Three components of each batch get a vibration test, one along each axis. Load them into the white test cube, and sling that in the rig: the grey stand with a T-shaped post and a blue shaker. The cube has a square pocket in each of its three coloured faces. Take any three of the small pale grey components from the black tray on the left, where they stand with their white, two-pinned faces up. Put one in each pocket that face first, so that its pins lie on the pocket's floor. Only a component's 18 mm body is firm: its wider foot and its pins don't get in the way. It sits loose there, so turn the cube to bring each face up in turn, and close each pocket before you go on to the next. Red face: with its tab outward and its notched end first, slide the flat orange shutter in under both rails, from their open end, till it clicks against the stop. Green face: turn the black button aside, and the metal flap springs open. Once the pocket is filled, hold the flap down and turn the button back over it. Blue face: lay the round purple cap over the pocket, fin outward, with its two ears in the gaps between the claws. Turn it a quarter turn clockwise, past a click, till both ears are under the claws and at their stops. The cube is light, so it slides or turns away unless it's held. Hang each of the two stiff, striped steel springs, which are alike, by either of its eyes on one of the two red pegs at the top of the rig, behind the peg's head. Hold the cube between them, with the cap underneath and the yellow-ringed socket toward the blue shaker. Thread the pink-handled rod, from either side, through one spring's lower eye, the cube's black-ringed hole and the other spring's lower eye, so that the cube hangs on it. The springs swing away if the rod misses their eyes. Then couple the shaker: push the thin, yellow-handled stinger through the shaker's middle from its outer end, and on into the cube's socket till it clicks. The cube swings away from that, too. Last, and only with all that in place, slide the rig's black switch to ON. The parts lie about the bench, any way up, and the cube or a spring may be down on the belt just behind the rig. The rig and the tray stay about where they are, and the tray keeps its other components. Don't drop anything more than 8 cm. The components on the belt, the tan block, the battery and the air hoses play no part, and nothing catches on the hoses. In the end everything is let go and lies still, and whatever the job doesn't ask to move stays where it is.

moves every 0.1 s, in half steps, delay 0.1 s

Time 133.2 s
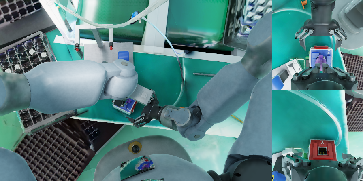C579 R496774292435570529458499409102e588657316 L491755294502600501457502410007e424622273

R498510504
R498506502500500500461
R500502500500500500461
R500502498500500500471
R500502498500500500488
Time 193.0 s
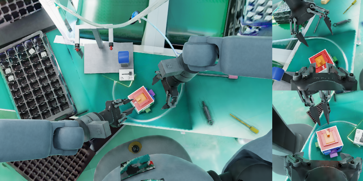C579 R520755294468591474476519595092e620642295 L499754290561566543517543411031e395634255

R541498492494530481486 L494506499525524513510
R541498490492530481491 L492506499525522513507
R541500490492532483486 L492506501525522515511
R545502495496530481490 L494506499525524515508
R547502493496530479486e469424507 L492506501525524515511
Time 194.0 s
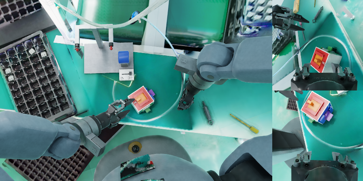C579 R541757291485596477540527588053e616622293 L497757289565561545469575442058e404631263

R545508493500532482486 L492506501527522515511
R543510490498532482491 L492506499527522515508
R543510488498532484489e471468509 L494506497525522515511e509504509
R543512490500532484492e456456516 L494508497525522515507e504506504
R549512493500532480494 L494508499525520515510
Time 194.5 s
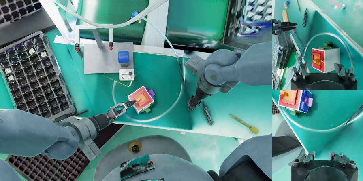C579 R553760289494598479571518568033e611615294 L496758288567558546447581475074e409631268

R545514491500532482500 L494508497525520515507
R543516490502532482500e462478518 L496506498527522515511
R543518488502532482500e454478521 L494508497526522517507e498510502
R545520489502528482500 L496506498525520515510e485512492
R537520490501526486500 L496504502519514510507
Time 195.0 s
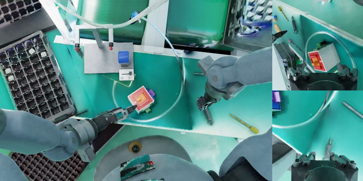C579 R564765288503598481589506546031e604610297 L495759288568557546434575503087e412632270

R527514491501520490500 L496504500515512510505
R521510494501514494500 L494506497519516512508e485510492
R517508496501512494500 L494506497525520515507e438526461
R510506499500508496500e496502504 L494504503527518515508
L496502504527518513500
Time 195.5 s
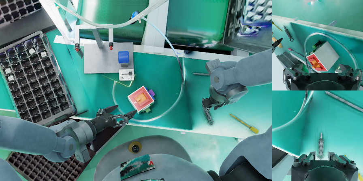C579 R570768286508598481595498532031e604612298 L494761287569556546429564529099e406636266

L498504502527520513500e455528465
L494506503527518515500e461526470
L496504504527518515500
L496504500527518515500
L494508497527518515500e483518486
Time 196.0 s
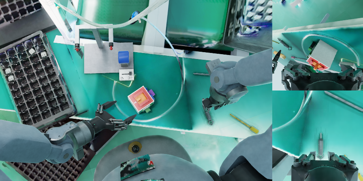C579 R570768286508598481595498531031e604612298 L494761287571553546431540560102e399641261

L494508497527518515500e483518486
L496506502527518515500
L496504500527518515500
Re511504495 L494508497526518517500e485516486
Re511504495 L494508497526518517500e469522471
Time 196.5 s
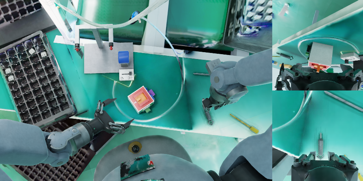C579 R570768286508598481595498531031e604612298 L493763286572552547440512579102e397644260

L496504504519510510500
L500502502512506505500
L500500500506504503500e480512478
Le480510476
hold
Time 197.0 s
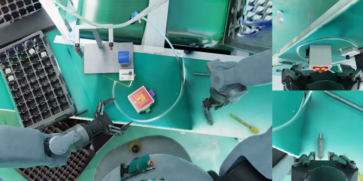C579 R570768286508598481595498531031e605613298 L492764287572551548444501583102e393648256

hold
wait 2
R499526494502498500500 L517512510
R499552488 L534522520498500500500
R502550482 L538524524e500544500
R503538490500500498500 L534522524e493544489
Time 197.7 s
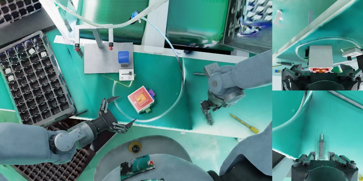C579 R570775285508598482595498532031e604619301 L498767290572551547445501583102e394652257

R503530494 L522518520
R503524492 L521514514
R502514496500500500475 L511508507498500502460
R502504500500500500475 L504502502498500502460e495506493
R500500500500500500485 L502496502500500500468e491504489
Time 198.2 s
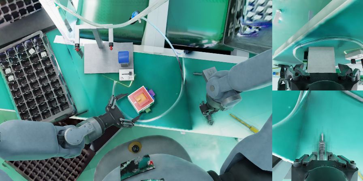C579 R570780284509598483595497532015e603624304 L501770293571552547445501583073e395658257

R500500498500500500492 L500498498500500498487
R500500498500500500492 L502498498500500498489
R500500498500500500492 L502498500500500500489
L502498500500500500489
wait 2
R500490498
R500478498
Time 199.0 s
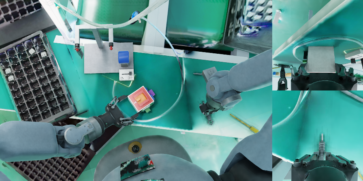C579 R570780284509598483595497532015e603624304 L501770293572552547444502583072e394659256

R500470500
R500470498
R500474498 Le491508487
R498480498 Le489508485
R500484498
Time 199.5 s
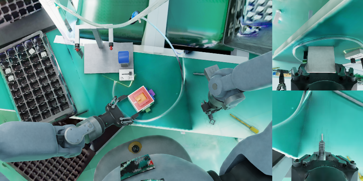C579 R570773284509598483595497532015e605618301 L501770293571552547444501583072e393659255

R500486498
R500492498
R500492498
R500490498
R500488498
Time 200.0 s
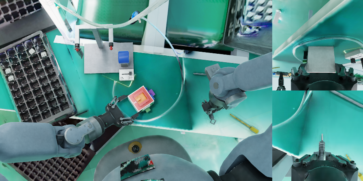C579 R570770284509598483595497532015e605615299 L501770293572552547444502583072e392660254

R502490498
R502496498
hold
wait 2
R475484509499492512490
R452470521500482524490
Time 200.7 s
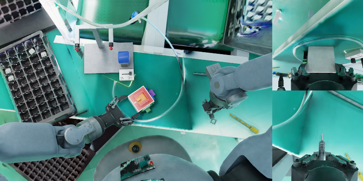C579 R569768284507598483594499533015e606614297 L501770293572552547444502583072e392660254

R464478522502488518490
R464480520502488518490
R449474527501482526490
R465480525502490518490e493480491
R467482525504490517490e486478497
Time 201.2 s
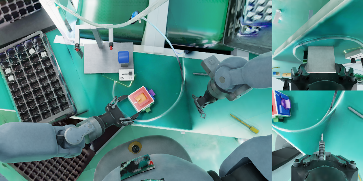C579 R557762289489598483587518547015e610610291 L501770293572552547444502583072e392660254

R453476527505482525490
R467484523504490517490
R467486523504490517490e496492498
R447478529507482527490e496494498
R444476536511480529490
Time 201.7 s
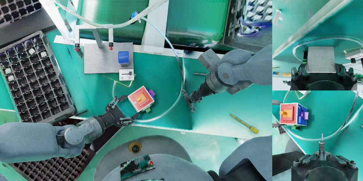C579 R545756295471594484573533560015e611608290 L501770293572552547444502583072e392660254

R442476536511482529490
R438476536511482529490
R438478536513482529490
R438480536513484529490
R438480534513484529490
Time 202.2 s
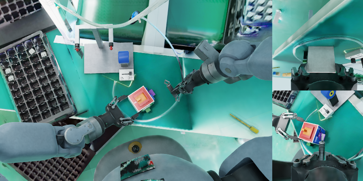C579 R529750302449585486550542575015e614613290 L501770293572552547444502583072e392660254

R440480534515484530490
R440482534517484530490
R440484534519486530490
R440484534519488528490
R440486532517488528490
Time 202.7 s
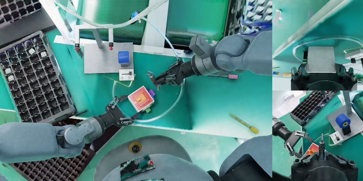C579 R514745309431571490529540587015e615620293 L501770293572552547444502583072e392660254

R440486532519488528490
R442488532521488528490
R440488532521488528490
R442492532523490527490
R442492532523492527490
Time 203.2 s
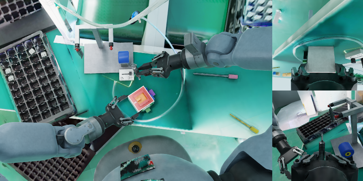C579 R499741317415552493509528596015e611630300 L501770293572552547444502583072e392660254

R445494530521494526490
R451498529520496522490e484554520
R466500521515496514490e499548508
R472498521513498513490
R472496521513500513490
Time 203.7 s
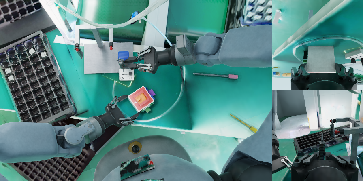C579 R486739323407536496500512599015e606641306 L501770293572552547444502583072e392660254

R476502514509500511490
R481498512509498509490e511542495
R485500511507498507490e519544490
R486496515505502507490
R491498507
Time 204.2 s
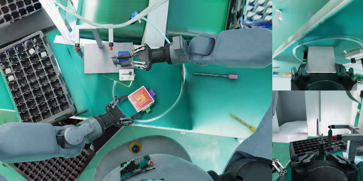C579 R481739326404528497498504600015e606649307 L501770293572552547444502583072e392660254

R489498507504500504490e507524495
R487498509505500507490e507530495
R491500511505500507490
R495498508
R495498506
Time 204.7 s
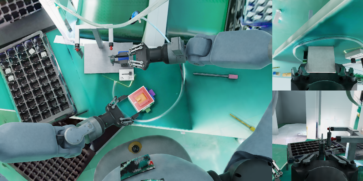C579 R479739327403524498498500600015e606654307 L501770293572552547444502583072e392660254

R498498504
R498496502
R498496502
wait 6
R501502514500502500490
R499504526502502498490
R500504520
R501502514e507510495
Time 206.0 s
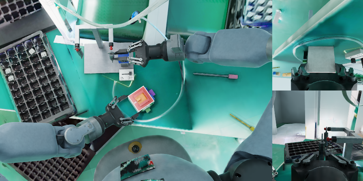C579 R478739330403524499499498600015e605655307 L501770293572552547444502583072e392660254

R501502514e507512495
R504504519
R502504516
R501502514
R500502516
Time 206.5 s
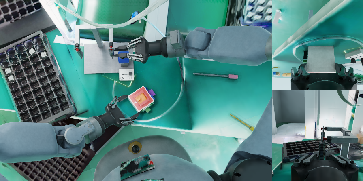C579 R478739333403524499498498600015e606656307 L501770293572552547444502583072e392660254

R501504512
R502508504
R500508500
R500504500
hold
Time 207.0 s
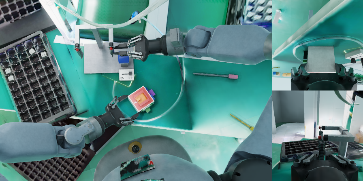C579 R478740335403525499499498600015e605656308 L501770293572552547444502583072e392660254

hold
R500502500498500500514
R500502500498500500513
R500502500500500500510
hold
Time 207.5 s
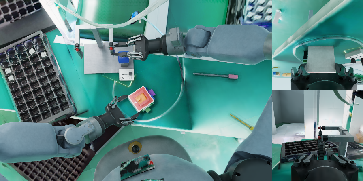C579 R478740335403524499499499600027e605656307 L501770293572552547444502583072e392660254

hold
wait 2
R530496499
R560488500500500498500
R552492503
R547496495499502492500 L498484500498498500490
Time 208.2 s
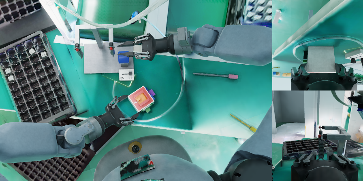C579 R485739336403525499499498600027e610655304 L501770293572552547444502583072e392659254

R562500488499500488500 L498468502496496498490
R573498491499502488500 L500458502496496498490
R543498492499502492500e538492466 L500474502
R543500490499500492500e536494463 L498484502492494495490
R558504488497500488500 L491490505484488494490
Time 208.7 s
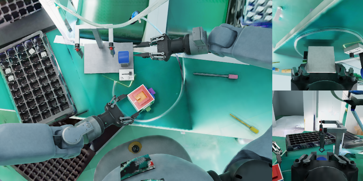C579 R499739334406534500499499600027e620650296 L501764293571552547442506581072e390655252

R573506493498504484500 L493486507484486494490
R545502493499502490500 L499488506492492495490e488500483
R543504492499500492500 L498492504490492495490e488502483
R560510488499500486500 L494494503484486494490
R573512491500504484500 L494490503483486492490
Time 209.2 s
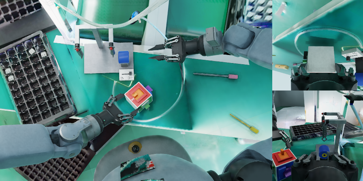C579 R513741332410544500500500600027e628648286 L499762294568555548434519572072e387654248

R543502490499502492500 L498490504490492495490
R543506490499502492500 L495492506490490495490
R562512488497500486500 L493492505485486492490
R573514489497502486500 L493490505485484492490
R543506496501502492500 L495492506492490495490
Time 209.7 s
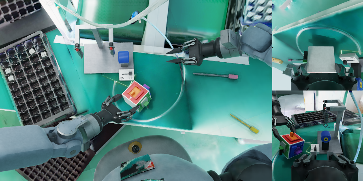C579 R531744330417556501501500600027e636647274 L497760295566557549426534559072e385653245

R543510492499502490500 L498494504490490495490
R560512488497502486500 L494494503484486494490e498492498
R569512491499504486500 L496490504485486492490e496490496
R541504496501502492500 L498492504490492495490
R541506496499502492500 L496494504490490495490
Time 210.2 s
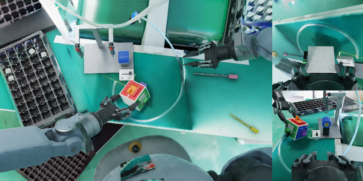C579 R543747328423564502503501600027e641649264 L496759295563559550423543547072e384652243

R559514492499500488500 L493494505487484493490
R571518493499502486500 L493492505485484492490
R544510499501504492500 L498496500490490495490
R542508498501504492500 L498494502492490495490
R559516492499502486500 L494496501487484493490
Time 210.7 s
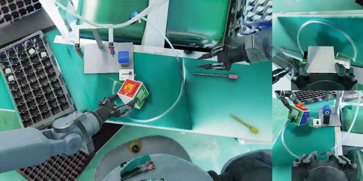C579 R556751326430571503504500600027e643651256 L495757296561561551421551533072e383652241

R567518491499502486500 L494494503485484490490
R543510496499502492500 L498496502490490495490e500494500
R545514495499504492500 L498496504492490495490e502494502
R561520492499502488500 L496494502487486493490
R571524489497504486500 L493492505487482491490
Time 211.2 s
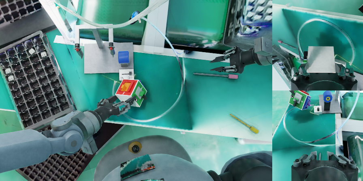C579 R570755324438578503505500600027e644652249 L493756297558563552421559516072e382653239

R545514495499504490500 L498494504492490495490
R545516493499502490500 L498498500490490495490
R557522490499502488500 L496496504487484493490
R569526491499504486500 L493494505487482491490
R545516493499502490500 L498494502493490493490
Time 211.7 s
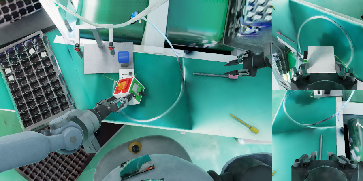C579 R587761322449586504507500600027e645653244 L491755298554565553424565496072e381653237

R539514494499502492500 L498496502492490495490e502494504
R543518492499502492500 L498498502490488495490e503494506
R543520490499504492500 L498496502492490495490
R535516494499502494500 L498496502494492495490
R529514495501502494500 L498496502494494495490
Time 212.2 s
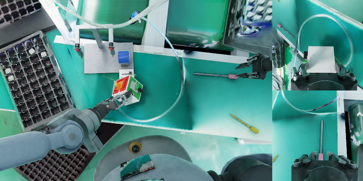C579 R595764321455589504508499600027e645653242 L490754299552567553428568486072e380653236

R525512495e501508490 L500498500494494497490
R515508493498502498500
R513506495 L502498500496494496490
R513506495498500496500 L498498502492490495490
R513508495 L498498502492490495490e500496502
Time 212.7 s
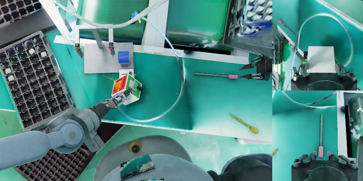C579 R601767321458591505509499600027e646654241 L490754299550568554431569477072e380654235

R509506495 L498496502494490495490
R511506495500500498500 L498496502494492495490
R511508495 L500496502494492495490
R504504496
R502504496
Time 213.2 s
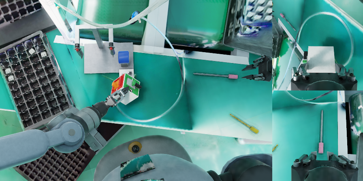C579 R602768320459591505508498600027e646654241 L489753300549569554436570469072e380654235

R500502496
R500502496
R500502496
R500502496
R500502496
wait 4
R488524501499502494500 L494500503493488493490
R474550501497504488500 L489500507483474488490
R468546497497500490500 L487498509483470486490
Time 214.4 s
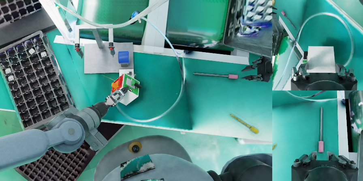C579 R602772321463593505511499599027e645653243 L488754300547570554441570461072e380655234

R478536496 L491496507483470486490
R488528499 L489498507483468486490e500506500
R492524501 L489496509485470486490e502502502
R496512502500500498479 L489496509485470488490
R500504500500498498479 L489496511485468486490
